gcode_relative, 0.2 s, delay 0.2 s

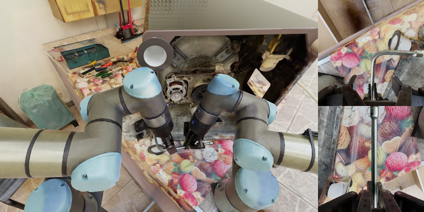R 179 -138 160, -10 26 -96, -97 -22 4, 11. L 163 -60 229, 6 -27 -96, 98 22 0, 65. Camera -121 2 717, 70 -5 -72, -8 -100 0

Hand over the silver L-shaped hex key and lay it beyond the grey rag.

T1 G91 G1 X0.0 Y0.0 Z0.0 A0.0 B0.0 C0.0 S0.1
T2 G91 G1 X0.2 Y-0.4 Z-2.0 A0.0 B0.0 C0.0 S63.5
